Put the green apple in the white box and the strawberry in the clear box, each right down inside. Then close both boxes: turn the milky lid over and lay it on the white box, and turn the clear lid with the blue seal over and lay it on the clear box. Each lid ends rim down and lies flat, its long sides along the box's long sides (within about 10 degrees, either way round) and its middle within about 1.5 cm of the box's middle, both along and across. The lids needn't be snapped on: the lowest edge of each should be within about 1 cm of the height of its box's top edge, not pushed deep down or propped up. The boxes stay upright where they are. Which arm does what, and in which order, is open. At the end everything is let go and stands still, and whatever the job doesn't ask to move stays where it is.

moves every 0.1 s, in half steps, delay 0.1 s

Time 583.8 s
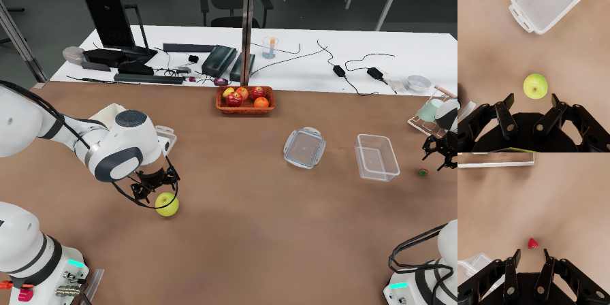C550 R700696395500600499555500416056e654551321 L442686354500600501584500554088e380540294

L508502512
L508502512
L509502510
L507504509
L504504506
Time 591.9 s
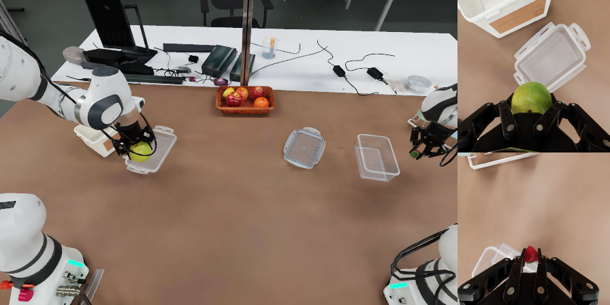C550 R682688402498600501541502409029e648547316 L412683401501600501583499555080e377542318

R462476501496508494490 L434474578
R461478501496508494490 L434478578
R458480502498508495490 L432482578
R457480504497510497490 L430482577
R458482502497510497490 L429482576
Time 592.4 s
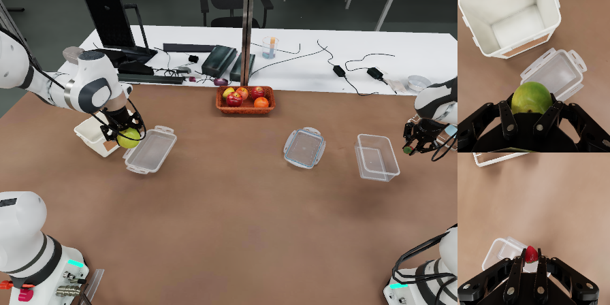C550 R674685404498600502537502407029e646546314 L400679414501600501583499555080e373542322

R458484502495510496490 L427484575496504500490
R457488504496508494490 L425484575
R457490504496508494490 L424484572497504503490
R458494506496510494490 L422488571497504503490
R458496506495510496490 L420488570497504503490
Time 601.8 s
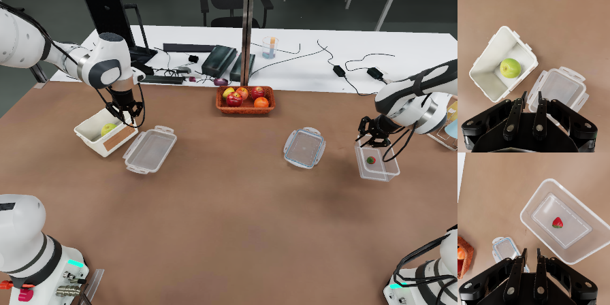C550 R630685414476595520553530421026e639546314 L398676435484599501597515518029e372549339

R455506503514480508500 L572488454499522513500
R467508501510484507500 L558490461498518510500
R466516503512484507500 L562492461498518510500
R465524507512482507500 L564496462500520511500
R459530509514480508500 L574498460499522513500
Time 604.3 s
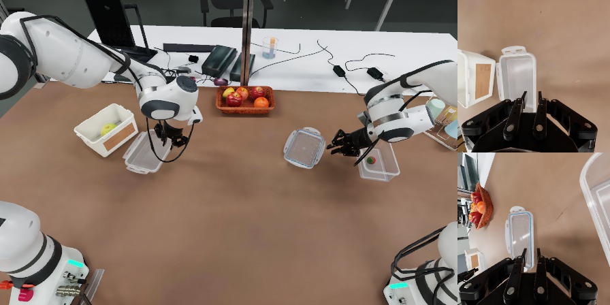C550 R606699417447580529571560464026e643555330 L437693416466593511589536472029e387558348

R497512507 L507506505
R497510507 L505504504
R497510507 L506504502
R498510506 L506504502
R500510504 L506504502
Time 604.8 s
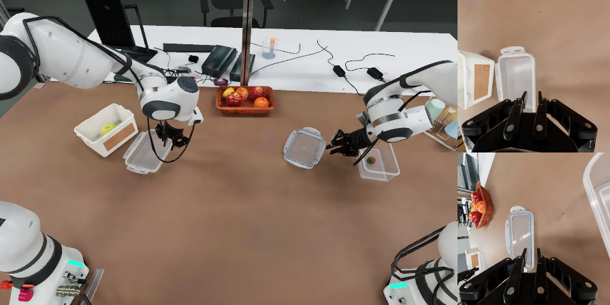C550 R606700417446579529570561464026e643556331 L437694417466593511589536472029e388558349

R501506503 L504504502
L502504501
hold
R498496499
R499496497
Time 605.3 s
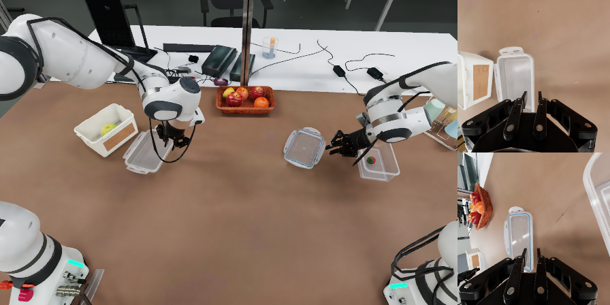C550 R606701418446579529570562463026e644557332 L438694417465593510589536472029e388559350

R499498497
R502498496
R502498496
R502498496
R502498496
R502498496
R502498496
R502498496
R502498496
R502498496
R502498496
R502498496
R502498496
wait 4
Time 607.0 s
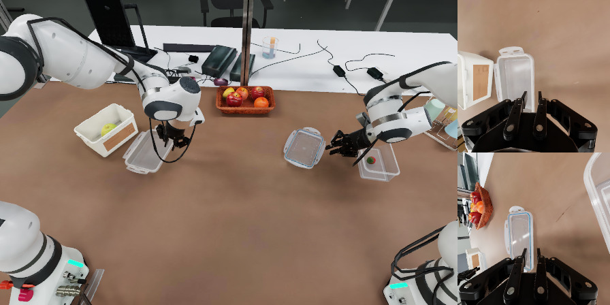C550 R606701417446579529570561463026e644556332 L438694417465593510589537472029e388559350

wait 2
R493512506 L496510500
R487522510 L491522501
R481530514 L487532501
R478536517 L487538501
R478538521 L491542501
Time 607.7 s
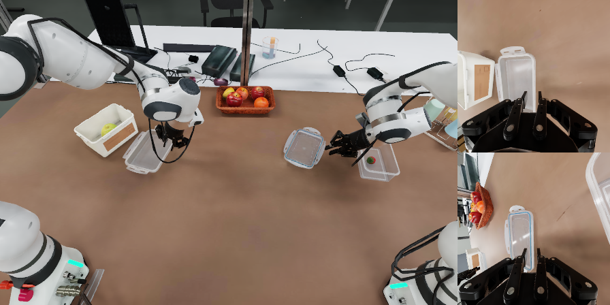C550 R605701417446579529570561464026e644557332 L436695417463592511588538472029e388560350

R479538524 L497544501
R483534525 L502540501
R483532525 L502538501
R482530527 L503538503
R479528528 L501538503
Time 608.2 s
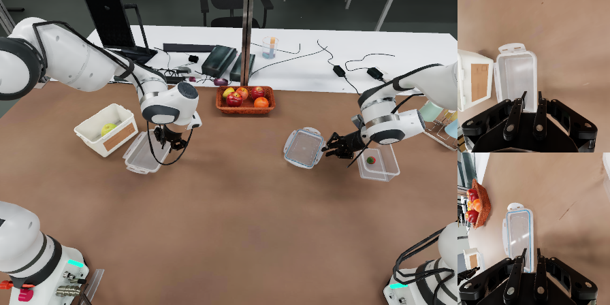C550 R602704418446579529570561464026e643559335 L434699418463592511588538472029e388561351

R483526525 L504536502
R486524522 L506530501
R490520519 L508526501
R492518518 L508522501
R493518517 L508520501
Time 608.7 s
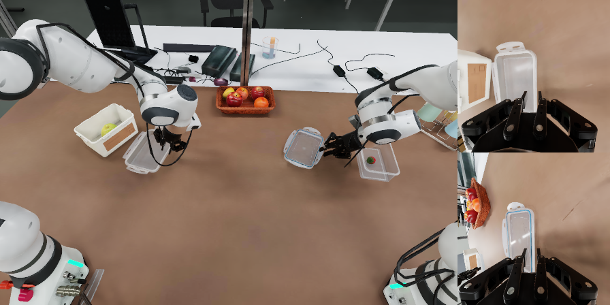C550 R601705419446579529570561464026e643560337 L433701418463592511588538472029e388562352

R494516515 L508520501
R495514511 L506520501
R497510507 L504514500
L504508500
L504502502
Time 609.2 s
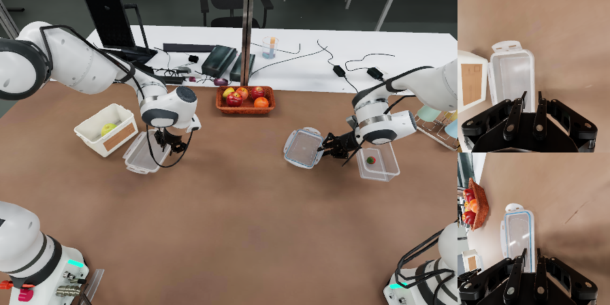C550 R600708421446579529570561463026e643563339 L434704417465593510589536472029e388562353

R501494498 L503496503
R502492496 L502494505
R502494496 L500494504
R502494496 L499496502
R502494496
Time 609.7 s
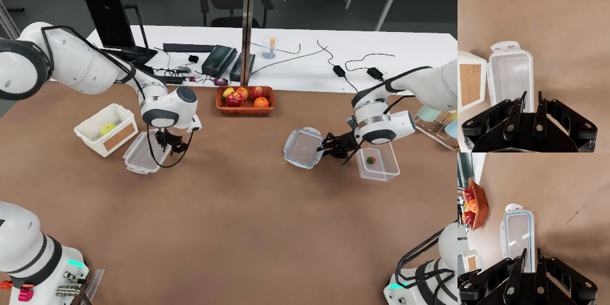C550 R600708422446579529570561463026e644563340 L434704418465593511589536472029e389563354

R502494496
R502494496
R502494496
R502494494
R501496494
R501498494
R501500494
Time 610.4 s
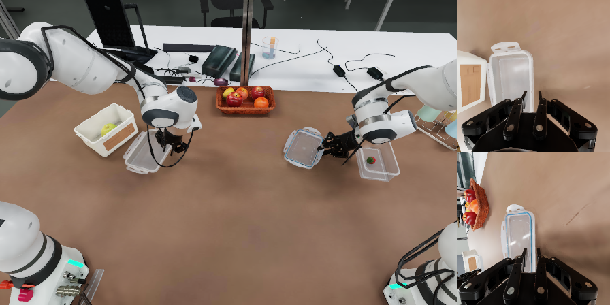C550 R600707422446579529570561464026e643563339 L434704418465593511589536472029e389563354

R500500496
hold
hold
hold
hold
R499500502499500502474 L500498500500500500470
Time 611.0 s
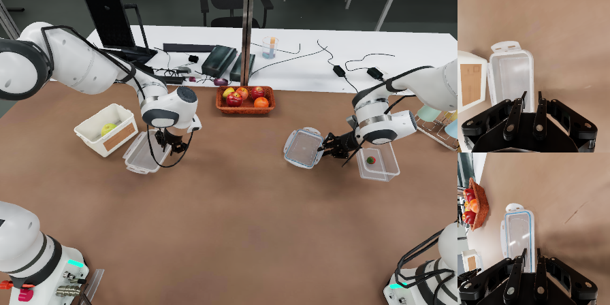C550 R600708421446579529570561464026e643562339 L434704418465593511589537472029e389563354

R499500502499500502474 L500498500500500500470
R499500502499500502475 L500498500500500500472
R499500502499500502490 L500498500500500500487
hold
hold
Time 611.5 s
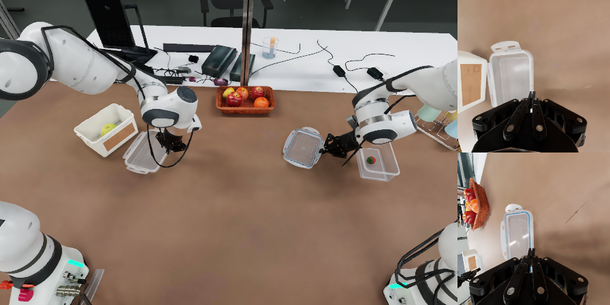C550 R600707421446579529570561464003e643562339 L434704418465593511589537472003e389563354

hold
hold
hold
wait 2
R502488501 L500484500500502500497
R502476501 L500468500499506502497
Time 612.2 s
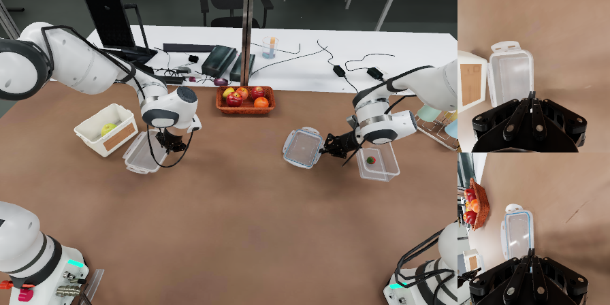C550 R600707421445579529569562463003e643562338 L434703418465593511589537472003e389562353

R502452501500500496497 L496452498498518506497
R503432499499498493497 L495440496495528511497
R501420492498496484498 L493436491493540517497
R499414487497492477498 L490440487491546520497
R496414483494492467498 L487446486491550522497
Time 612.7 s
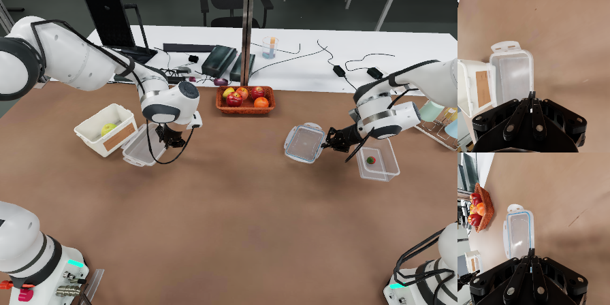C550 R601698423448581528572559462002e641557333 L434694419461591515581542458003e388559349

R497418481494492463498 L484450487490552524497
R498424484496492459498 L479454487490554524497
R499430487496492457498 L479456487489554526497
R502436490498492458498 L478456486486552527497
R501440492497492460498 L478456486486552527497
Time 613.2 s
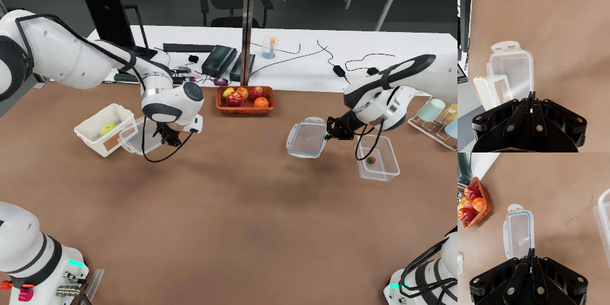C550 R600684422469593521585537463002e634549321 L432686417453585522557549434003e389555344

R499446493497490462498 L478458486486552529497
R500448496494490463498 L477458488486552529497
R498448499496490464498 L476460485485550531497
R495448507496490464498 L476460485485550531497
R493452510496490464498 L476460485484548532497
